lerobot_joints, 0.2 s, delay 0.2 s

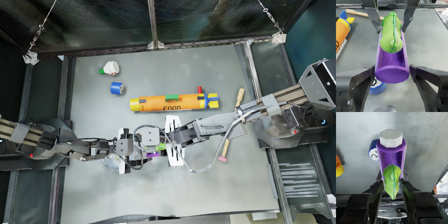R joints 10 6 15 -10 37 19, -72 11 151, 0 53 -85, -100 1 1, 27. L joints -19 3 53 -34 -31 22, -72 52 96, 0 -88 -47, -100 1 -1, 52. Camera -181 -17 835, 32 -1 -95, -9 -100 -1
{"right_j1.pos": 10.3, "right_j2.pos": 5.8, "right_j3.pos": 14.6, "right_j4.pos": -10.1, "right_j5.pos": 37.4, "right_j6.pos": 18.6, "right_grip.pos": 44, "left_j1.pos": -18.6, "left_j2.pos": 3.2, "left_j3.pos": 53.4, "left_j4.pos": -34.5, "left_j5.pos": -31.5, "left_j6.pos": 21.9, "left_grip.pos": 85}

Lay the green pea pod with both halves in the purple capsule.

{"right_j1.pos": 10.4, "right_j2.pos": 6.5, "right_j3.pos": 16.3, "right_j4.pos": -11.0, "right_j5.pos": 35.4, "right_j6.pos": 19.7, "right_grip.pos": 15, "left_j1.pos": -18.6, "left_j2.pos": 3.2, "left_j3.pos": 53.4, "left_j4.pos": -34.5, "left_j5.pos": -31.5, "left_j6.pos": 21.9, "left_grip.pos": 57}
